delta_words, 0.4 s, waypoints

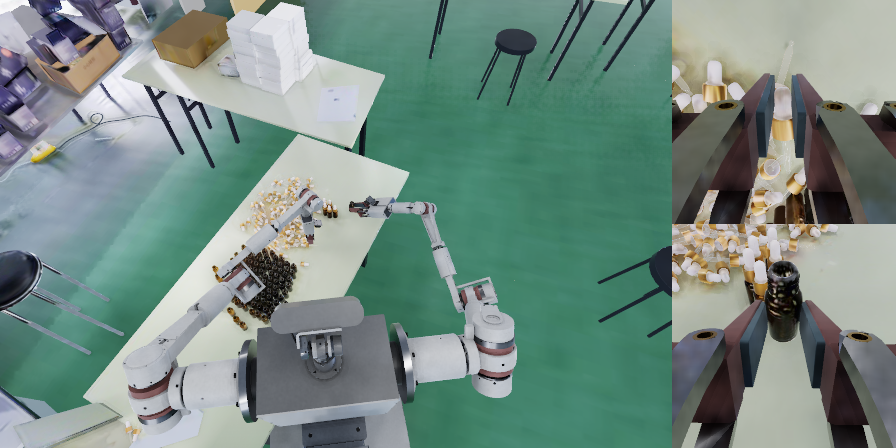R 50 1235 870, -70 58 43, 52 0 85, 22. L -136 1276 739, 0 100 -1, 22 -1 -98, 11. Camera 1334, -2 84 54, 100 2 0

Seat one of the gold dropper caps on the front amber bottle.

R right 0 close 8 L right 16 up 14 away 10 ccw 3 close 7
